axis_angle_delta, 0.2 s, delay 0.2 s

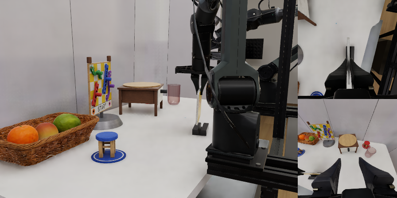R 247 -257 281, 81 24 -53, 28 -96 0, 51. L 174 -5 145, 10 -28 -95, -97 -25 -3, 6. Camera -123 877 282, 48 -86 -18, -87 -49 0

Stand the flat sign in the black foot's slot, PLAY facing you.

right position: 0.0 0.0 0.0; rotation: -0.09 -1.00 0.01 0.1; gripper: 5.0
left position: -0.9 0.0 -0.9; rotation: 0.60 0.53 -0.60 3.1; gripper: 0.0
